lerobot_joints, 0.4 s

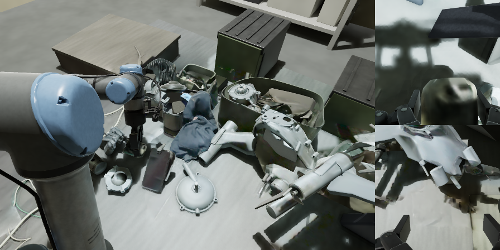R joints -71 -55 -112 -76 83 14, 379 -386 412, 47 2 -88, 4 -100 0, 88. L joints -56 -111 -104 -82 87 85, 447 466 53, -36 -29 -89, -69 -56 46, 66. Camera 136 0 822, 52 39 -76, 60 -80 1
{"right_j1.pos": -71.3, "right_j2.pos": -54.7, "right_j3.pos": -112.3, "right_j4.pos": -75.9, "right_j5.pos": 82.9, "right_j6.pos": 14.0, "right_grip.pos": 100, "left_j1.pos": -56.2, "left_j2.pos": -111.5, "left_j3.pos": -104.1, "left_j4.pos": -81.7, "left_j5.pos": 87.4, "left_j6.pos": 84.5, "left_grip.pos": 75}

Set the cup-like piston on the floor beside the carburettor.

{"right_j1.pos": -71.3, "right_j2.pos": -54.7, "right_j3.pos": -112.3, "right_j4.pos": -75.9, "right_j5.pos": 82.9, "right_j6.pos": 14.0, "right_grip.pos": 100, "left_j1.pos": -56.2, "left_j2.pos": -112.2, "left_j3.pos": -104.6, "left_j4.pos": -80.4, "left_j5.pos": 87.4, "left_j6.pos": 84.5, "left_grip.pos": 29}
